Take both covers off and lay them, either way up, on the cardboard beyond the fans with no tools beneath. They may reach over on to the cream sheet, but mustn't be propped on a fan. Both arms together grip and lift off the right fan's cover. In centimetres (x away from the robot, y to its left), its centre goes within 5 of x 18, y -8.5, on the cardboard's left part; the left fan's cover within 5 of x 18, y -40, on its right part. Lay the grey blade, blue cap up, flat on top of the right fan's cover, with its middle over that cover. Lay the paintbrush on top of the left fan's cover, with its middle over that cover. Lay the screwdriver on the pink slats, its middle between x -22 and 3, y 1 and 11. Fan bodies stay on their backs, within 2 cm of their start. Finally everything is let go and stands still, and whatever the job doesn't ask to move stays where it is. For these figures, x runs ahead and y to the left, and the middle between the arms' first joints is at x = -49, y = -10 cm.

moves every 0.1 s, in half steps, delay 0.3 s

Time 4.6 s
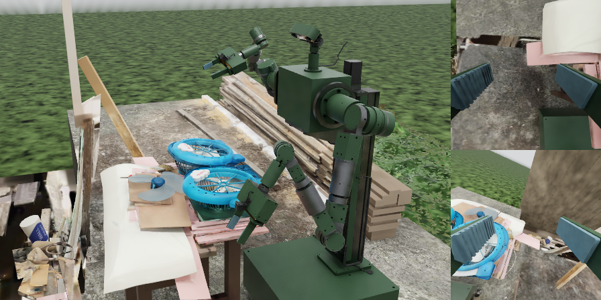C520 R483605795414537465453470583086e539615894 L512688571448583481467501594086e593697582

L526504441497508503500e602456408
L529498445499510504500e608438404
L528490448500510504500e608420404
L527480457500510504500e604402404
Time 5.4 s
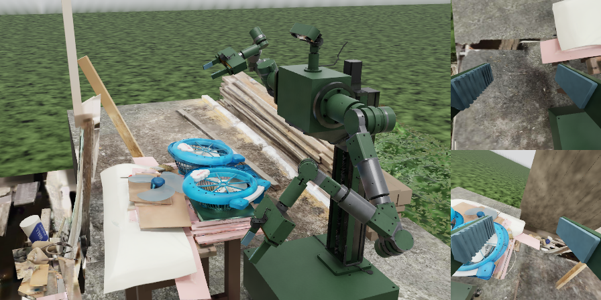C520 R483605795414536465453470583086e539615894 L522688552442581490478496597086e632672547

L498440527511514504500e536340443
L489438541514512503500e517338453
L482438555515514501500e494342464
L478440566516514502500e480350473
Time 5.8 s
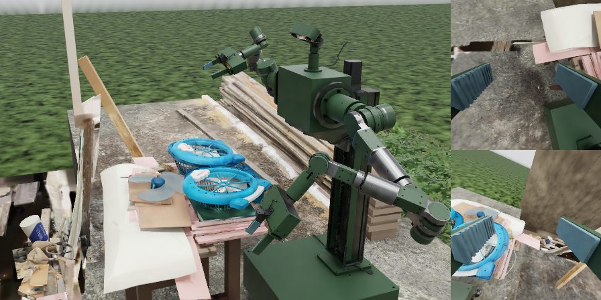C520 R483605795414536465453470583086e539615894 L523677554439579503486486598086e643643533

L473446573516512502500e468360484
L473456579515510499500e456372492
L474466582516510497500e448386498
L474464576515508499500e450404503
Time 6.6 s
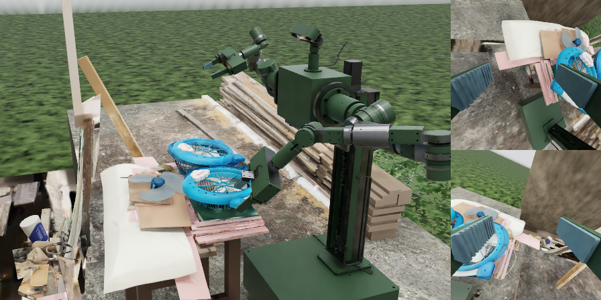C520 R483605795414536465453470583086e539615894 L513658582441574531497460592086e632594527

L497498514e490488503
L500498504
L501498503
L500498504
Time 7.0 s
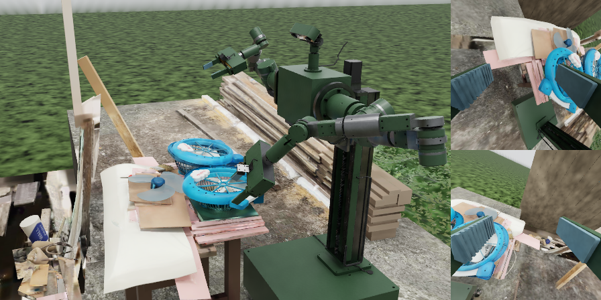C520 R483605795414536465453470583086e540614894 L511656588442574534498457590086e627586528

L500498504
L501498503
hold
R496520492498504493500 L495498526
R493538485499508487500 L488498551
R491550484501510481500 L482500579
R491554484501510481500 L479500597
R492556482501510481500 L478502607
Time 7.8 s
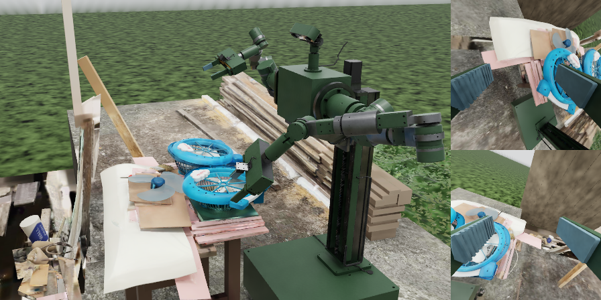C520 R482609793415540466454474585086e544607894 L509655592441574534498457590086e621582529

R494556483501510479500 L476502611
R495558483501510479500 L477504613
R496560482501510479500 L478504611
R498562482502510477494 L475504612
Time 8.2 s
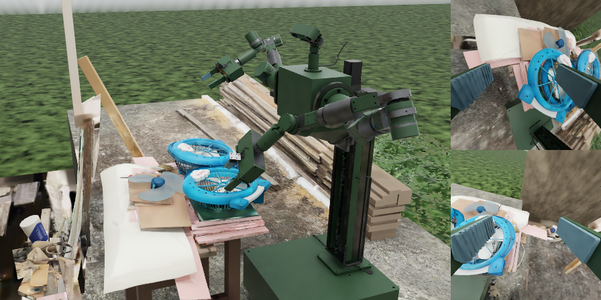C520 R480619789419551472458481589086e552581890 L503654614441573534497456590086e602572535

R498564482502510477494 L475502612
R501564481499510478493e431390410 L477502613
R502562482499510478495 L477502613e389498576
R504562482502510477493 L477504613e394498585
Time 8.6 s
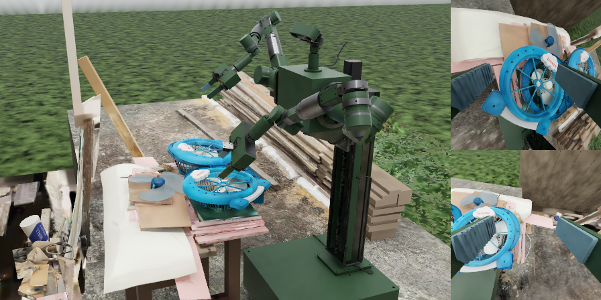C520 R479631785425563478464489592081e546556877 L498654637441574534498457590086e578569545

R506562483502510477494 L479506616498504499500
R506562483499510478491 L481510615494504500495
R508562484499512478493 L484514613492504499495
R510560485499510478491 L488518613489504500492
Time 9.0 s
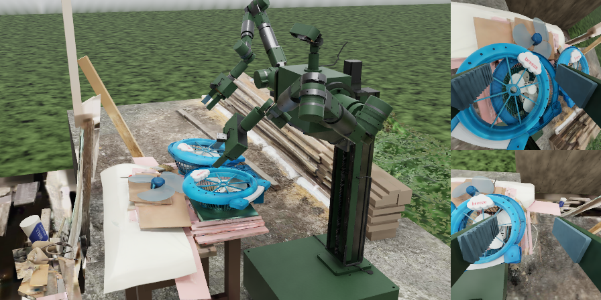C520 R480644782435574484470494595073e530540860 L493654661442574534498457590086e557567563

R510558485499508478493 L489522611487504500493
R510554485499510478490 L493528611485504499488
R511554487501510481492 L496530609485504499490e460494643
R512544490499508485492 L500534604484506498486e472502639
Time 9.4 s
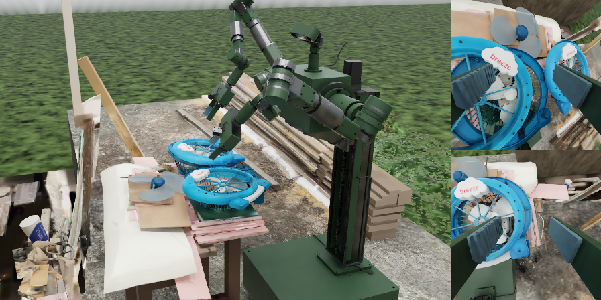C520 R482656778446583488478500598062e512537846 L490658684443576530500464593078e542563589

R509536493499506487494 L501538596482506498488
R507530494500506489494 L502532575484504498489
R508528495500506489500e472506473 L504524559487504500492
R506516496500502494500 L504514529494502500500e493514536
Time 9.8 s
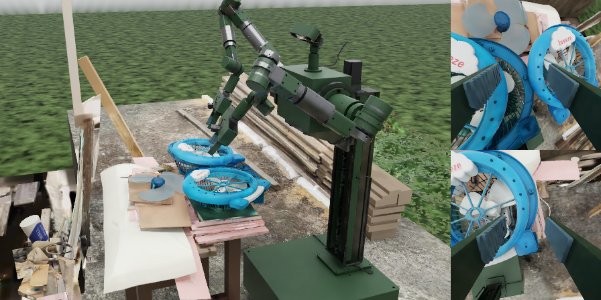C520 R484665776455589490484503599051e501540838 L488665706445580523502474597060e535562615

R500504500 L502504507e494512504
R500500500
hold
hold
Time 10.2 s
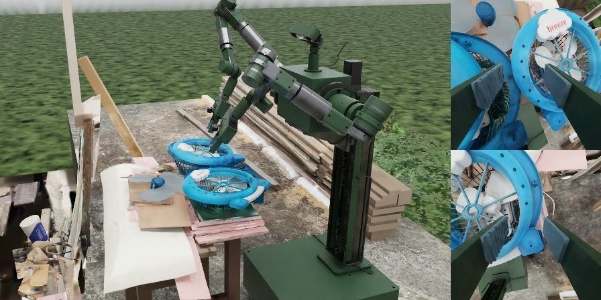C520 R485668775459591491487504599047e497541835 L489668714445581519504480598054e533564629

R487520495 L485520501
R476538491 L471536504497502501500
R472548490 L467546507
R473552492 L468550512e474558507
R479550494 L471546509e474562501
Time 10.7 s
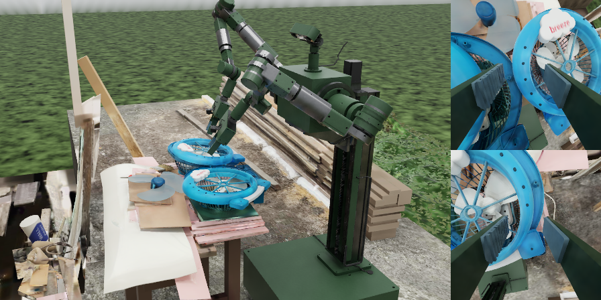C520 R482672773459590490486504599047e493544832 L485671713445581518504481598054e532568629

R482544496 L476540508
R492524497501500498460 L488522504498500499460
R500506500501502498460 L499506502498500499460
R500500500500502500468 L500500500500500500460e497508497
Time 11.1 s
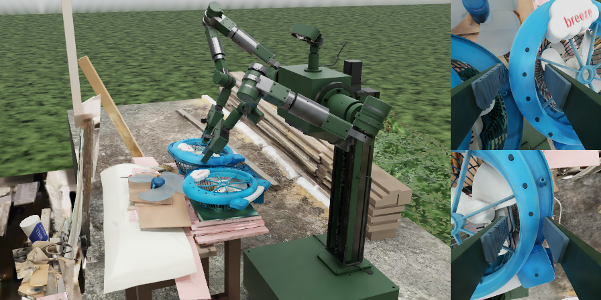C520 R477682772459591490486504599047e483551828 L479680715445581518504481598054e528576630

R501500498500500500475 L498500499500498500461e496508494
R500500500498500499475 L500500500501498498461
R500500500498500499476 L500500500501500498461
hold
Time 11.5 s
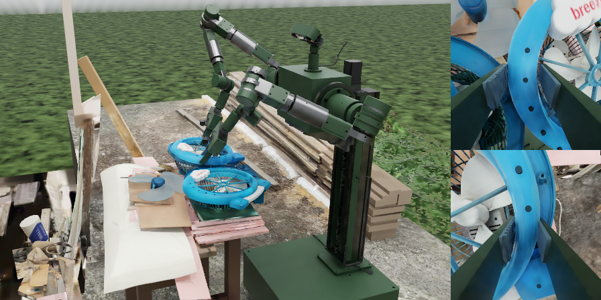C520 R477683773459591492487503599026e481553827 L479681715445582517505483598041e527578631

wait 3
R501478498500500494490 L500478500502498494490
R502456501502500488490 L502456501502498488490
R489430483502500484490 L490432486502500482490
R482414468501502479490 L481418470502500477490e507478441
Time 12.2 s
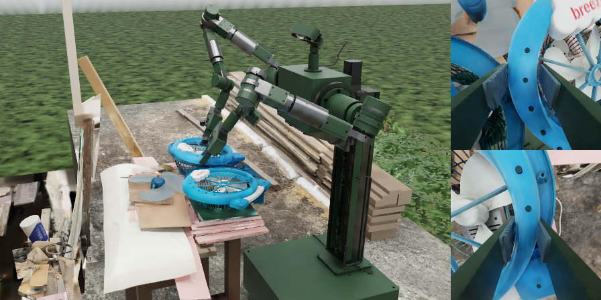C520 R477682773462592492487503599026e485550828 L480681715447583518505482598041e527577629

R462440437499504487490 L457442437503500486490e499500421
R450476411498506493490 L441478412503502492490
R445496401499506497490 L434496403501504496490
R445502401500506500490 L434502401
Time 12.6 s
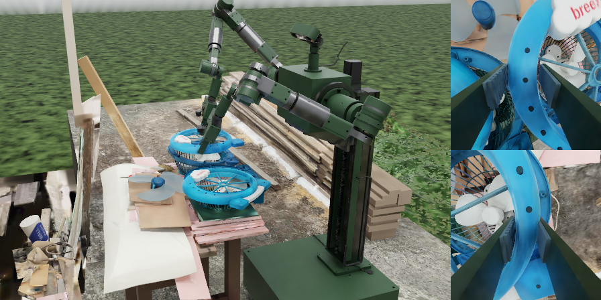C520 R473667766473596493487503599025e493541829 L475666708457589519504481598041e529574619

R444504403500506500490 L434502401502502501490
R445504401 L434502401502504501490
R445502401500506500490 L433504398501504498490
R445504401500506500490 L435504399501504498490
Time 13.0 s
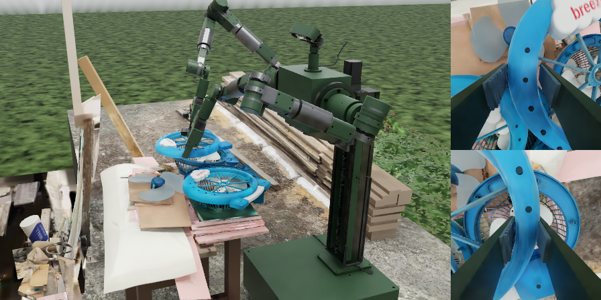C520 R462667748473596494491504599025e487543815 L463666690459589520506481598041e529578605

R445504401501506498490 L434504401
R444504403 L436504402501504498490e506528460
R445504401500506500490 L436504402
R445504401500506500490 L434504401502504501490
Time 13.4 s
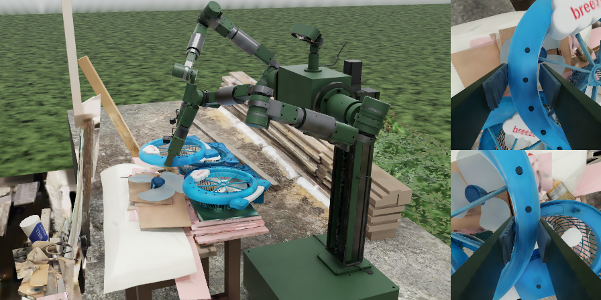C520 R448667724473596495495504600025e479550795 L447666667460589522510480598041e530585591

R445504401500506500490 L435506404502504501490
R445504401500506500490 L436506402501504498490
R449506407 L438504407501504498490
R450506409500506500490 L441506412501504498490
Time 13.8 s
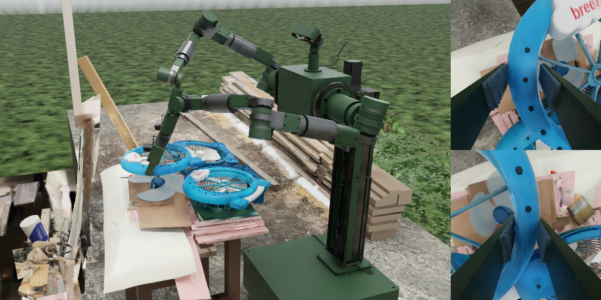C520 R438667706473596496498503600025e474558780 L434667649460589523513480597041e531592586

R462504429 L455504432
R474504448 L469504452
R486502474501500498520 L485504477
R498502493501500498520 L496502494
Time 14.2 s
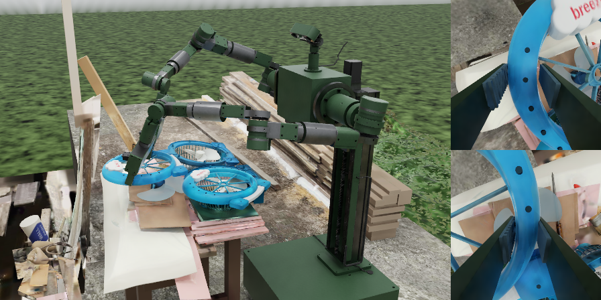C520 R426668684473596496502505600026e473569762 L420667627462589525517481597041e528600588

R502502501500500500514
hold
hold
hold
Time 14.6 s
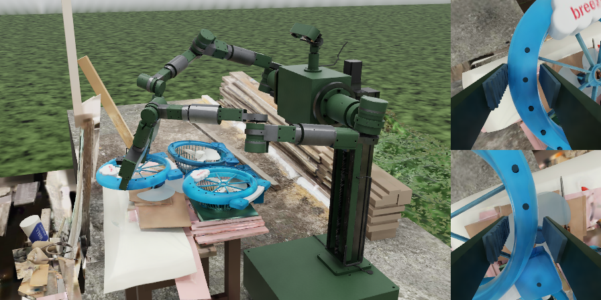C520 R424669681473596497504504600045e473573757 L419668624462589525515480597041e527602590

R506478502
R510456502
R526452510
R537458520
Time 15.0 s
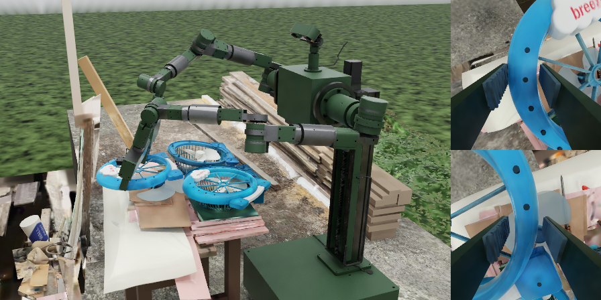C520 R425668682473596497503504600045e474572758 L419668624462589525516480597041e527603590

R546482530500498500509e517448530 L506508479
R552506538500498500509e516452532 L512514455
R541534532502492501509 L520524422
R528554523503486503506 L526532401
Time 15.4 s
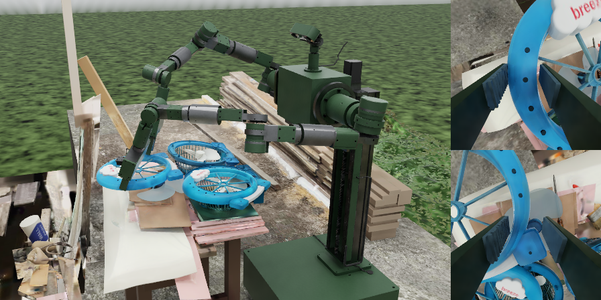C520 R432660685473596496502504600050e476565762 L419668624462589525516480597041e528603587

R513566511505482504506 L529536391
R505572504506478502500 L529534391
R499566502504480501500 L523528415
R502558501504484501500 L517522436
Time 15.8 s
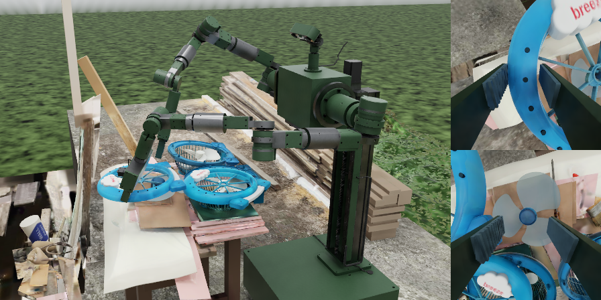C520 R439668690473596496495503600061e477561765 L423673608462589525516480597041e532605578

R502530501502492501500 L508510467
R502508501 L503504491
hold
hold
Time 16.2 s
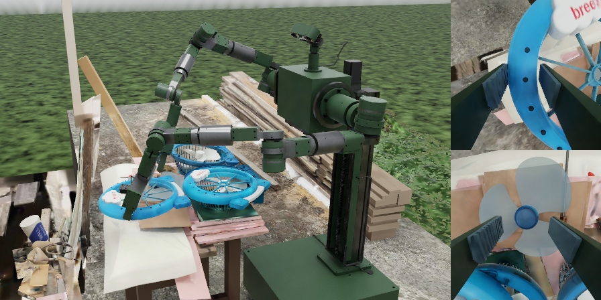C520 R439680690472596495484500599063e474567763 L428679592462589525516480597041e537609569

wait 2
R488520498500498500505
R478538496499498502505
R477548498
R480550497500498500500
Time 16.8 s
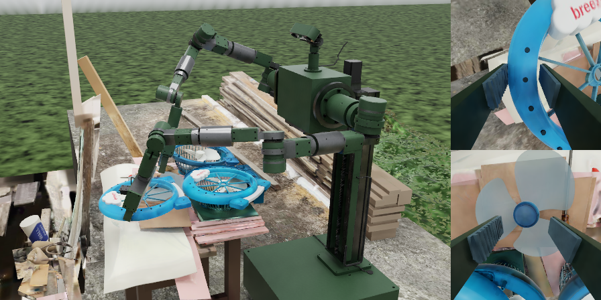C520 R438681690472596494482500598066e473569763 L428679591462589525516480597041e537609568

R484546498
R487542500
R494524500
R500508500
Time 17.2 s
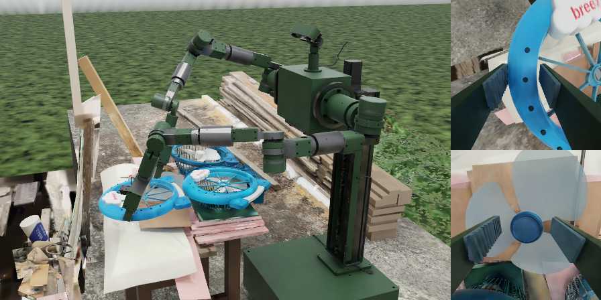C520 R434691689471596494481500598068e471575761 L428679591462589525516480597041e537609568

hold
hold
hold
R500504500
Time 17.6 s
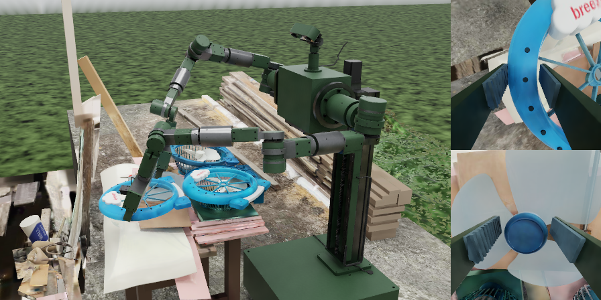C520 R433695689472596494481500598068e470578760 L428679591462589525516480597041e538609568

R500506500
R500506500
R500506500
R500506500
R500508500
R500508500
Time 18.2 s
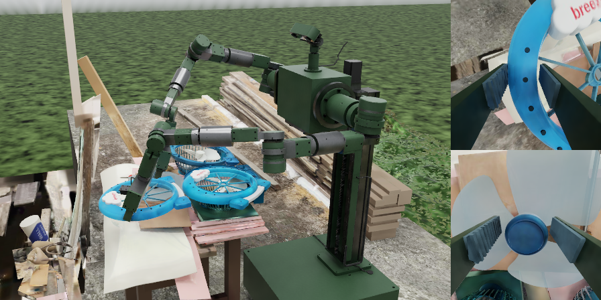C520 R433695689472596494481500598068e470579760 L428679591462589525516480597041e538609568

R500500500
R500500500
R502502501
R502498501
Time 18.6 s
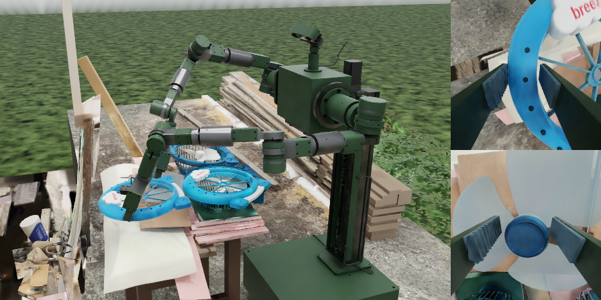C520 R433696689471596494481501598068e470579760 L428679591462589525516480597041e538609568

R501496503
hold
R500500500500500500460
R500500500500500500460
R500500500500500500460
R500500500500500500460
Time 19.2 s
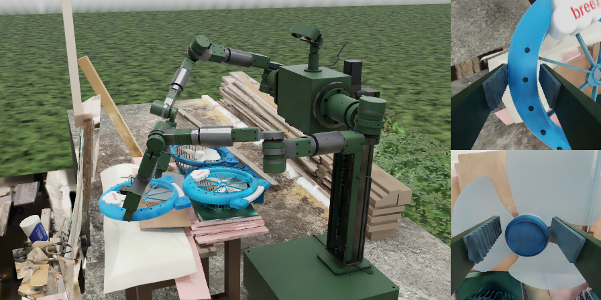C520 R433695689471596494481501598053e470579760 L428679591462589525516480597041e538609568

R500500500500500500460
R500500500500500500460
hold
hold
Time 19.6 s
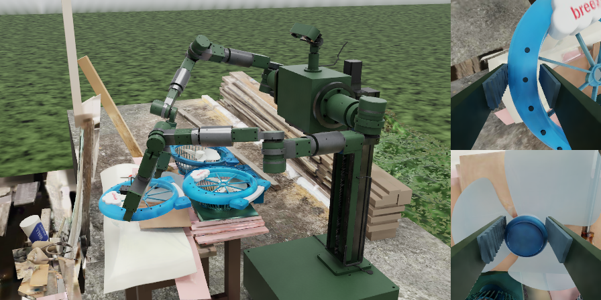C520 R433695689471596494481501598052e470579760 L428679591462589525516480597041e538609568

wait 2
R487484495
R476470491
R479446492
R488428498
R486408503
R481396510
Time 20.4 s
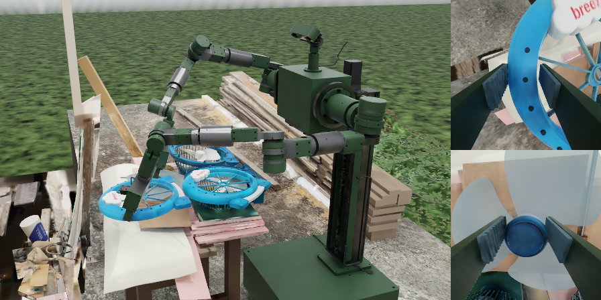C520 R431692689472596495480500598052e470578760 L428679591462589525516480597041e538609568

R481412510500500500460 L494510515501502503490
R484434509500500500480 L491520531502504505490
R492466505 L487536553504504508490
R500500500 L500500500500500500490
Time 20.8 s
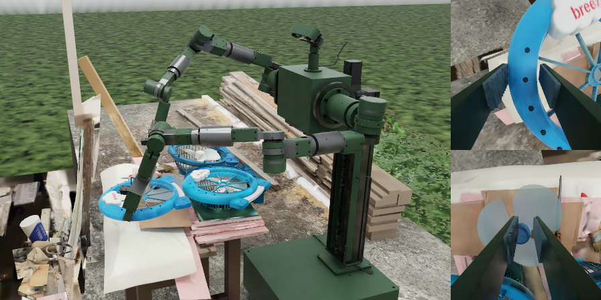C520 R427671690471596495480500598002e472569765 L427679592461589525516480597041e537610569

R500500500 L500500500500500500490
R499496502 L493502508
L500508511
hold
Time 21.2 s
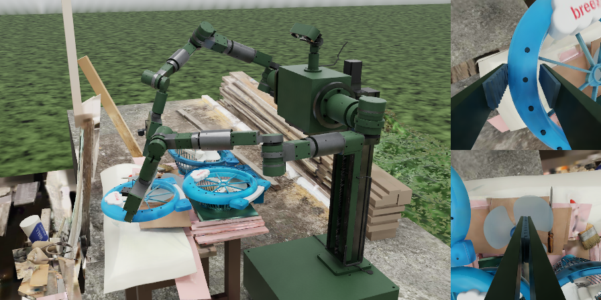C520 R425667690471596495481500598000e473566767 L426682596460588527518479596041e537612569

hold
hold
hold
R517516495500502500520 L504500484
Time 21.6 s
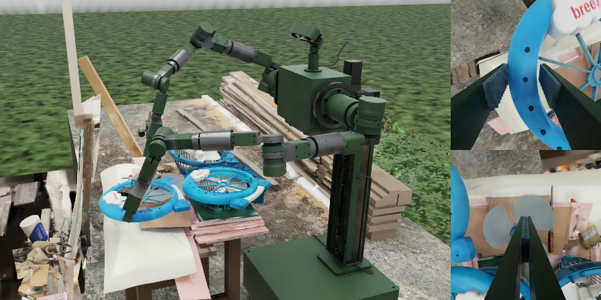C520 R426668691472596495481500598000e473567766 L426683598460588527518479596041e538612568

R533530493500504500520 L510500472
R539536493500504500530 L513500464
R536536494500504500518 L513500464
R534534494500504500522 L508500479
R531530492500504500516 L502500494
R528528493500504500519
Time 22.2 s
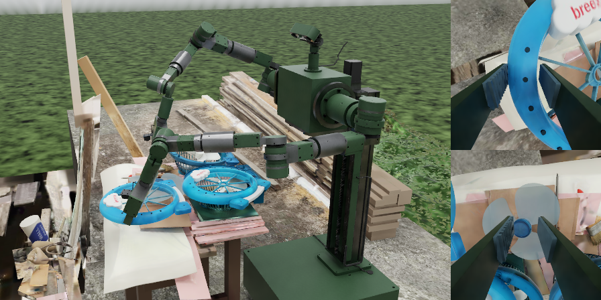C520 R432672689472596495484500599036e473567764 L428683592459587527518479596041e539612566

R527526495500502500513
R516516497
R504504500
hold
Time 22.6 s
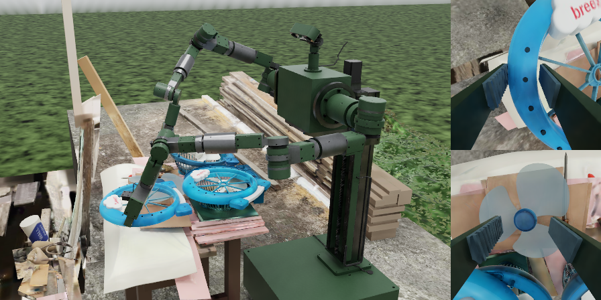C520 R439679688471596496487501599068e474567761 L429683589459587526518479596041e540612565

hold
R492520499
R482540498
R479550499
R482552498
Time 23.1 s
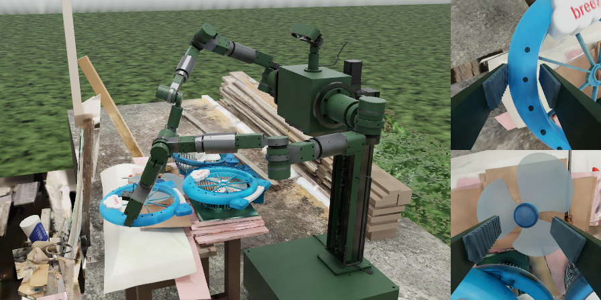C520 R439681688471596496487500599068e474569760 L429683589459587527518479596041e540612565

R485548499
R490542498
R494524498
R500508500
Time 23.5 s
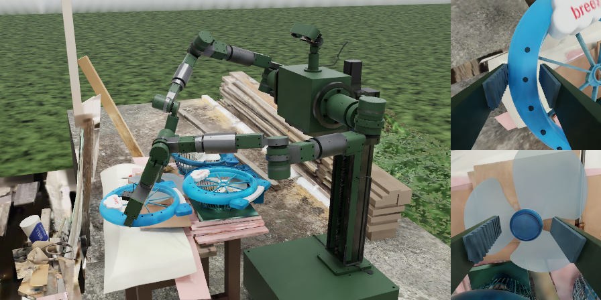C520 R435691687471596496487500599068e472576758 L429683589459587527518479596041e540612565

hold
hold
hold
R498502499
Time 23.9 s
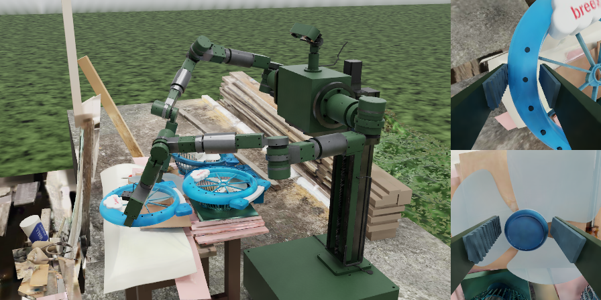C520 R435695687472596496487500599068e471579757 L429683589459587527518479596041e540612565

R500506500
R502508501
R500506500
R498506499
R500506500
R500500500
R500500500
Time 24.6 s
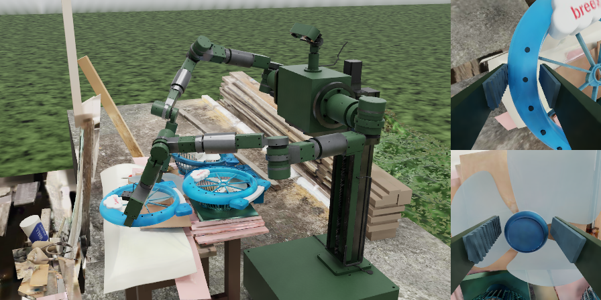C520 R434696687471596496487500599068e471579757 L429683589459587527518479596041e540612565

hold
hold
R500500500500500500460
R500500500500500500460
R499502502500500500460
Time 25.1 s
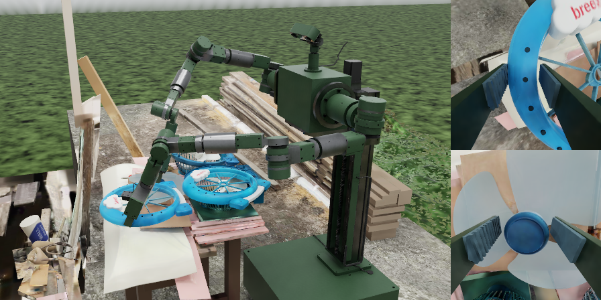C520 R434696687471596496487501599068e471579757 L429683589459587527518479596041e540612565

R500500500500500500460
R500500500500500500460
R500500500500500500460
hold
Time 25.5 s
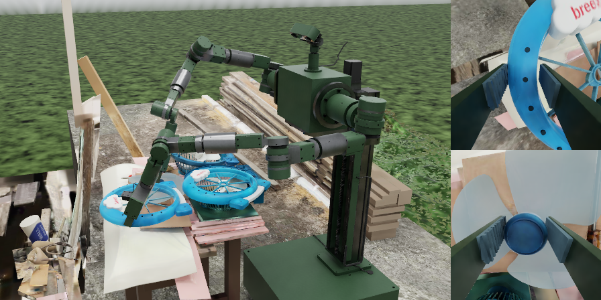C520 R434696687471595495487501599052e471579757 L429683589459587527518479596041e540612565

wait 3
R498494499
R496486499
R496482499
R497480497
R497488497
R499496497
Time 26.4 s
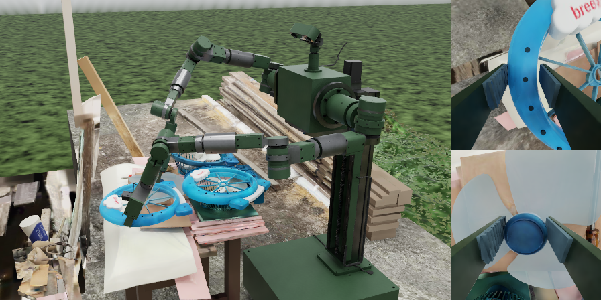C520 R434695687471596496486500599052e471579757 L429683589459587527518479596041e540612565

hold
hold
R482490496
R467480492
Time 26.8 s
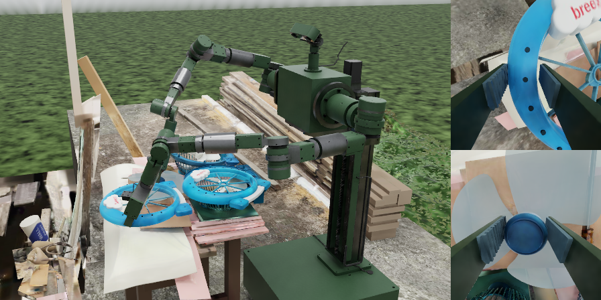C520 R434694687471596496486500599052e471578757 L429683589459587527518479596041e540612565

R474454497
R489432502
R486414508
R483406511
R483422511 L494512523501500503490
